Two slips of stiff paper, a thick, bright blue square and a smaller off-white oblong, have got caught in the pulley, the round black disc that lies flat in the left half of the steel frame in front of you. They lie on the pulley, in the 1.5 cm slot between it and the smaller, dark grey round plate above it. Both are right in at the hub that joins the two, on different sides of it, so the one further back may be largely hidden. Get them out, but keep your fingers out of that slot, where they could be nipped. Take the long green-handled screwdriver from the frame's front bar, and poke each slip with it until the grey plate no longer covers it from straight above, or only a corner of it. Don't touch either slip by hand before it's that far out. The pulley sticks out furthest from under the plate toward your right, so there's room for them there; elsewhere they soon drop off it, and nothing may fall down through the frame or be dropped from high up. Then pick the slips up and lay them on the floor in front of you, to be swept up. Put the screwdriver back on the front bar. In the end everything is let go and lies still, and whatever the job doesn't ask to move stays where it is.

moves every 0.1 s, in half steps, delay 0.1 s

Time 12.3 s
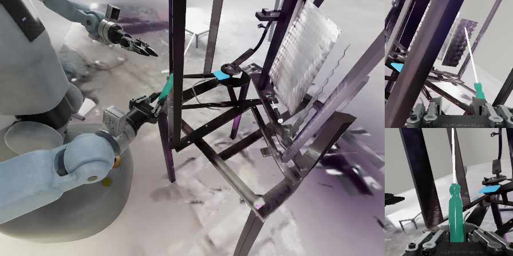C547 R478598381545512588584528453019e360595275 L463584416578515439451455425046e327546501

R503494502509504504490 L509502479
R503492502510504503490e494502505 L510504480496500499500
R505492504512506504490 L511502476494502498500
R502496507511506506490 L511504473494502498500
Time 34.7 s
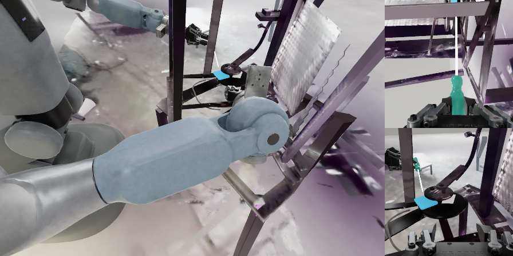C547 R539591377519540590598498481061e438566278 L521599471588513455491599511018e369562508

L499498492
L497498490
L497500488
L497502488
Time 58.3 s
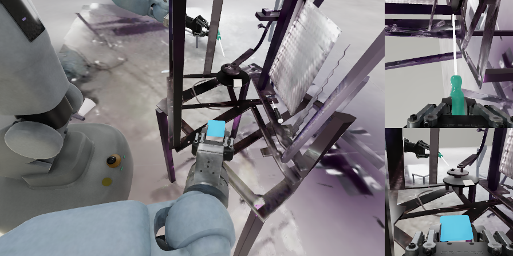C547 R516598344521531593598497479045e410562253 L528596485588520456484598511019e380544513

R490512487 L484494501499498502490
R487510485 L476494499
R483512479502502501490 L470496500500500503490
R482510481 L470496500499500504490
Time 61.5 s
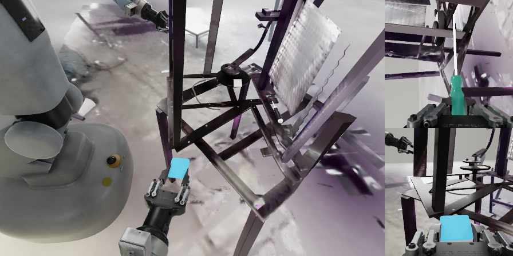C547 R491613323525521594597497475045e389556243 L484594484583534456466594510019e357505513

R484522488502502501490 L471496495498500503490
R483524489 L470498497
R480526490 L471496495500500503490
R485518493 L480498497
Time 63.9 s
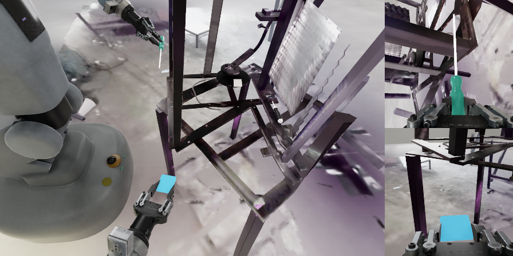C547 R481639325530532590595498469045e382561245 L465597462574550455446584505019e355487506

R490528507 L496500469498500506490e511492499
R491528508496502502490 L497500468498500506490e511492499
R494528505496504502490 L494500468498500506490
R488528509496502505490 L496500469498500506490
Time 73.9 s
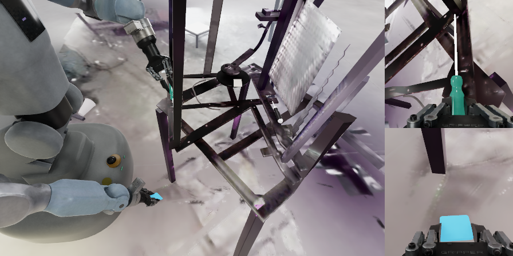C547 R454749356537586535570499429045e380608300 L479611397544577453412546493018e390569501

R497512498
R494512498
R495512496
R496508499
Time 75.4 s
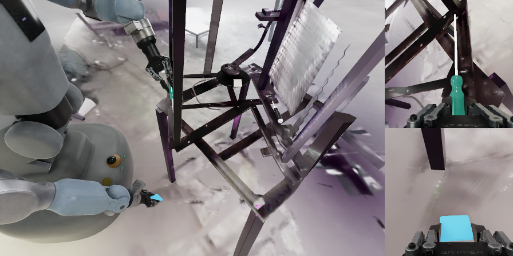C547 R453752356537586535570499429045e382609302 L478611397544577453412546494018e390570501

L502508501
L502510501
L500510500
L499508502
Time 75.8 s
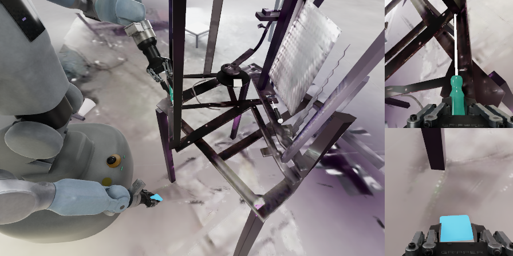C547 R453752356537586535570499429045e382609302 L479612397543577454411546494018e390570500

L500506500
L500506500e498512493
L500508500e498512493
L498508499
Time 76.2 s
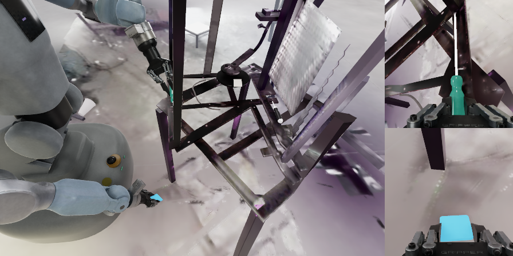C547 R453752356537586535570499429045e382609302 L479613397543577454411546494018e389571500

L499508502
L500500500
hold
hold
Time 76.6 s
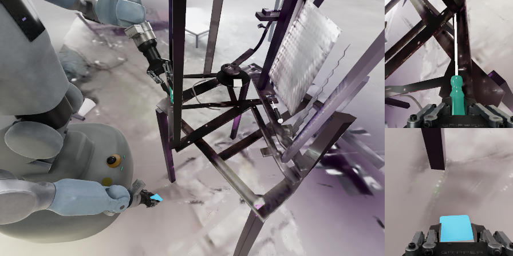C547 R453752356537586535570499429045e382609302 L479613397543577454411546494018e389572500

hold
L500500500500500500514
L500500500498500499513
L500498500500500500512
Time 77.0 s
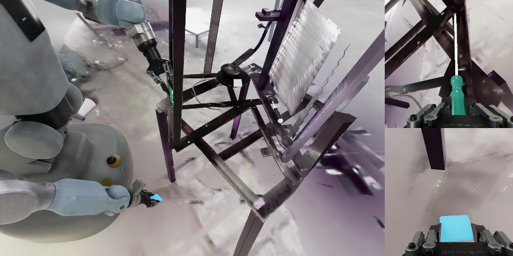C547 R453752356537586535570499429045e382609302 L479613397544577453412546494023e389572500

L496502502502500501505
L489486511500500500507
L479472521500500500507
L469450527501500498508
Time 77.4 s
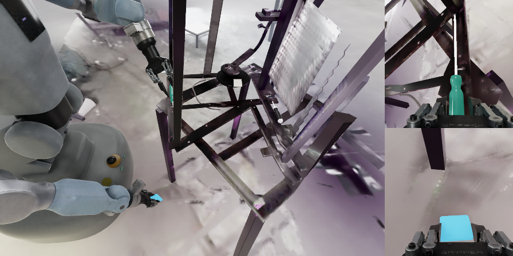C547 R453752356537586535570499429045e382609302 L477612398543577454411546494034e388570501

L458438526500500497505e461468525
L475458516e472484514
L492486504
hold
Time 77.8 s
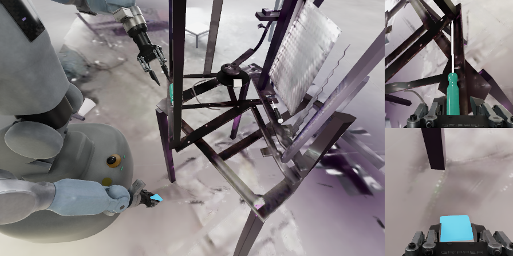C547 R453752356537586535570499429045e382609302 L471603402544577454412546493040e382565505

L503496500
L503496500
L503496500
L503496500
L502496501
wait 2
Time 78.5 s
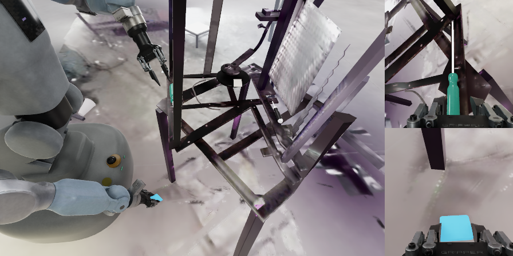C547 R453752356537586535570499429045e382609302 L471603402544577454412547493040e382565505

hold
hold
R500500500498500499518
R500500500498500499518
R500500503500500500514
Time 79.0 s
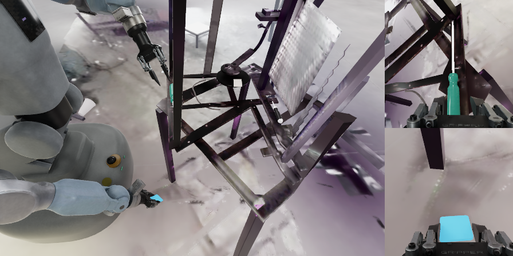C547 R453752356538586535570498429053e382609302 L471603402544577454412547493040e382565505

hold
hold
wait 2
R513456487508494496500
R522412474514488491500
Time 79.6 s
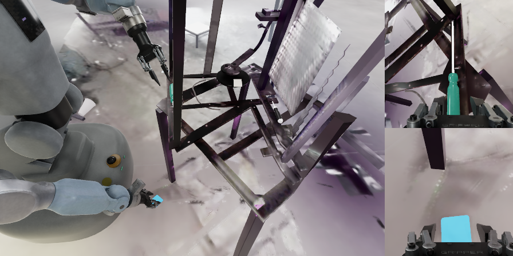C547 R454750356537585536571499430062e381608300 L471603402544577454412547493040e382565505

R530392460514486488500
R530388478517486488500
R532386482520486487500
R529388475517486488500
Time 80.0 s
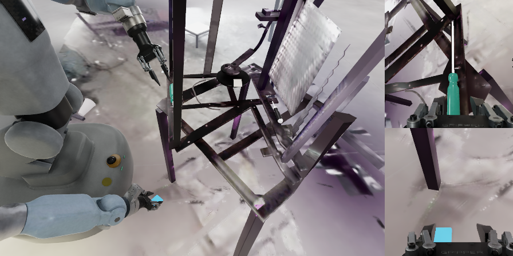C547 R459730349539578549578501437062e377600281 L471603402544577454412547493040e382565505

R529390472517486488500
R529388475518486486500
R530390470517486488500
R528390471516486489500e491458453
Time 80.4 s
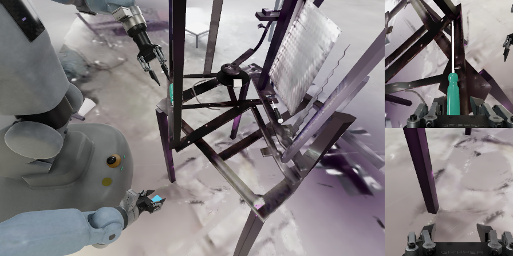C547 R465707344539568562584502445062e376590267 L471603402544577454412547493040e382565505

R530390470517486488500e490460460
R529392469517486488500
R530394465514486488500
R530392468515486487500
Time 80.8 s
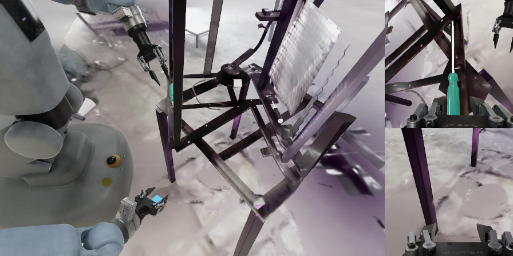C547 R470685338536557574589501455062e375582258 L471603402544577454412547493040e382565505

R530390468515486487500
R530392465514486488500
R531392463516490489494
R528392463516492492494e501474483
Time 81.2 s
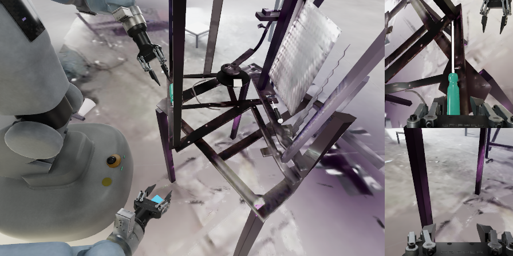C547 R475662332532544583593499464061e377573251 L471603402544577454412547493040e382565505

R524394463515492494494e498476486
R525394461516494492500
R523396460516494492500
R523396460515494494500
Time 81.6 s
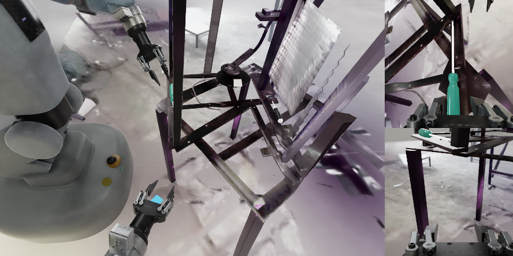C547 R479639325529532590595500470055e378568248 L471603402544577454412547493040e382565505

R535394471514494491495
R545396484516494492495
R560408508506496495495
R573420526496498499500
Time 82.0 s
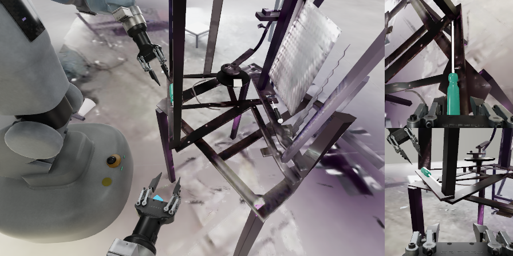C547 R487618321526521594597499474051e383565247 L471603402544577454412547493040e382565505

R565436540494496498500
R556456543496496499500
R547470541497498500500
R547470541496498499500
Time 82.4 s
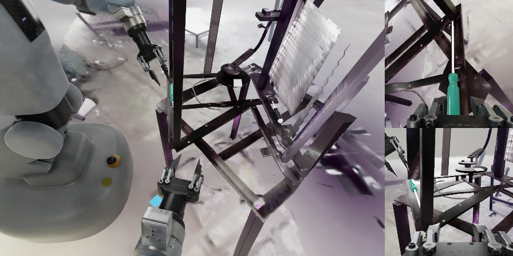C547 R499607329524525594597499476049e392567249 L471603402544577454412547493040e382565505

R547472544
R547472544496498499500
R546478545496498499495
R547478551497498500495
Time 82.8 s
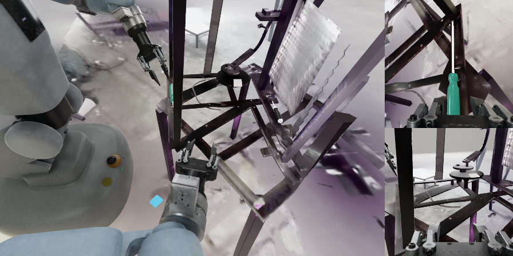C547 R509602338522528593597498477048e401570253 L471603402544577454412547493040e382565505

R541484552
R540486553498498499500
R537492556
R536490558500498500500
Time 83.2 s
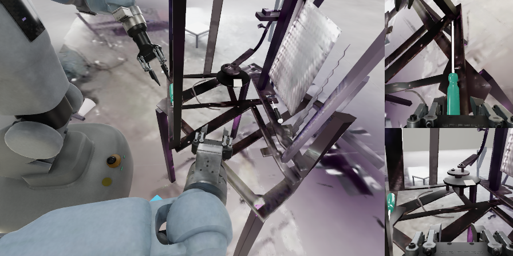C547 R517599349521530593598498479045e411572259 L471603402544577454412547493040e382565505

R532496557
R532498560499498502500
R529500560
R532498560500496500500
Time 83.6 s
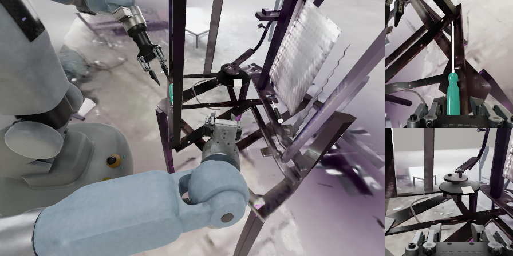C547 R523599362519530593598499480045e420575267 L471603402544577454412547493040e382565505

R531500562
R531500559
R529500558499498502500
R532502560
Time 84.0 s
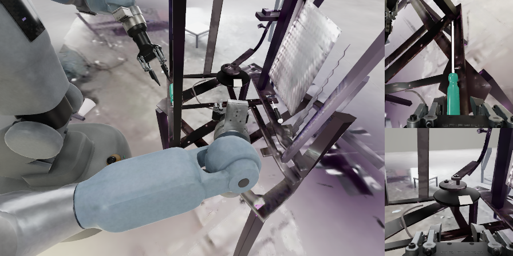C547 R529599374517530594598499482045e428576276 L471603402544577454412547493040e382565505

R531500559500498500500
R529502558500498500500
R532500557499498502500
R529500555
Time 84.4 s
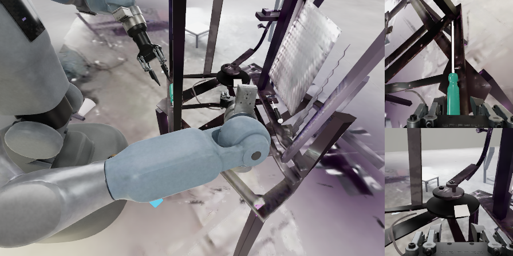C547 R535599387515531594599500484045e436575285 L471603402544577454412547493040e382565505

R518500532
R512510524498500499500
R511514526
R507512530
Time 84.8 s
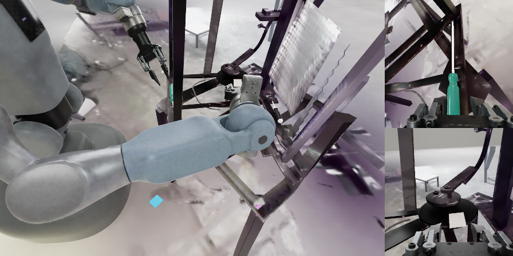C547 R539599395514532594599500485045e441574292 L471603402544577454412547493040e382565505

R507510520
R506508515
R505506514
R505504514
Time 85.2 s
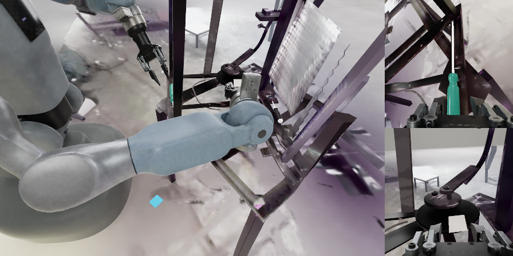C547 R540601400514532594599500485045e442574295 L471603402544577454412547493040e382565505

R505504514
R505506514
R503506510
R502502504
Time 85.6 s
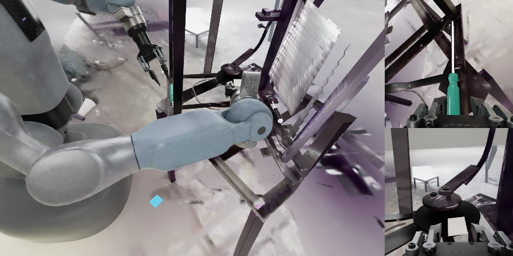C547 R540602402514532594599500485045e443574298 L471603402544577454412547493040e382565505

hold
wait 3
R501504498500496500500
R502506497
R504506495
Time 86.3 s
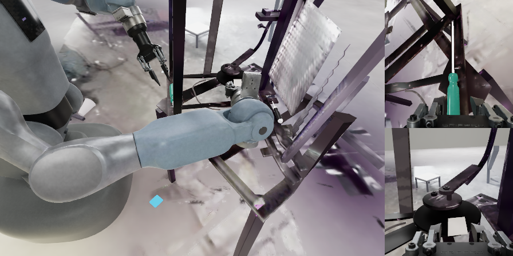C547 R541603403513531594599499486045e444574298 L471603402544577454412547493040e382565505

R500506497
R500506500
R500506500
R497506500
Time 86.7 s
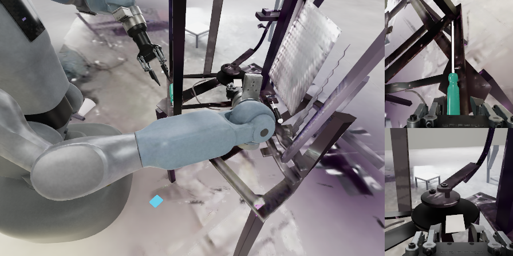C547 R541604402513531594599500486045e445574299 L471603402544577454412547493040e382565505

R497506500
R498506499
R498508499
R500500500
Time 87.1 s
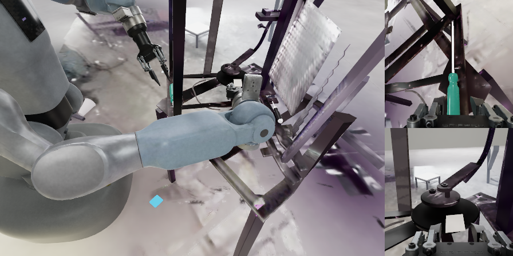C547 R541604402513531594599499487045e445574299 L471603402544577454412547493040e382565505

hold
hold
hold
R500502500500500500476
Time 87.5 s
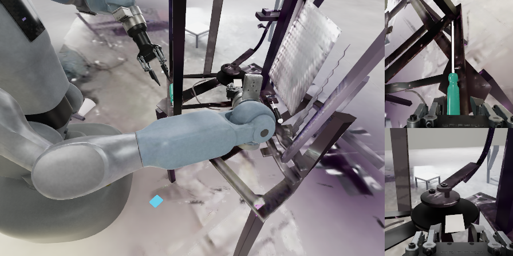C547 R541604402513531594599499487045e445573299 L471603402544577454412547493040e382565505

R500500500500500500476
R500502500500500500484
R500502500500500500492
R500502500500500500492
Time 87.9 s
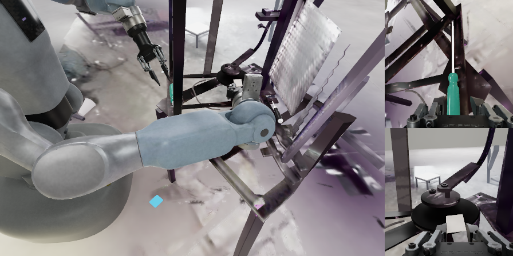C547 R541604402513531594599499487029e445573299 L471603402544577454412547493040e382565505

R500500500500500500492
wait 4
R497476485
R495452471
R499460479
R500480497
R498494503
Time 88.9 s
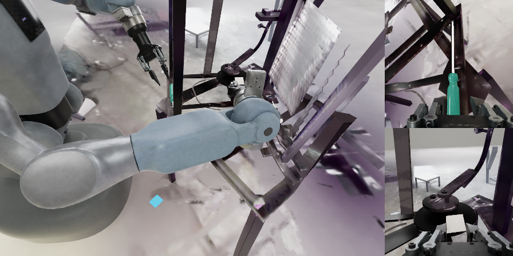C547 R541599398513532594599499486029e444572296 L471603402544577454412547493040e382565505

R498494503
R499494502
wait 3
R488498473
R476500446501502498490
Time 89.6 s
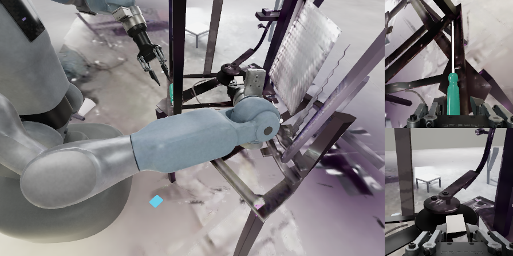C547 R540598398513531594599499487029e443573294 L471603402544577454412547493040e382565505

R473504434
R468504440500504500490
R468500440
R471502440501502498490
